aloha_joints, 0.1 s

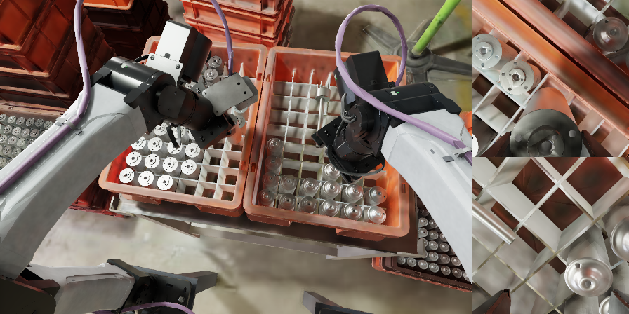R joints 19 95 74 -59 -1 65, 314 -121 128, 15 7 -99, -71 -68 -16, 54. L joints -16 90 74 -53 13 32, 334 97 171, 28 -31 -91, -77 -64 -2, 33. Camera 94 -15 666, 33 15 -93, 17 -98 -10
[-0.272, 1.566, 1.288, -0.920, 0.220, 0.562, 0.37, 0.328, 1.659, 1.287, -1.038, -0.020, 1.136, 0.60]

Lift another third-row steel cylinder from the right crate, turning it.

[-0.269, 1.558, 1.292, -0.915, 0.229, 0.562, 0.20, 0.329, 1.675, 1.264, -1.056, -0.009, 1.128, 0.59]
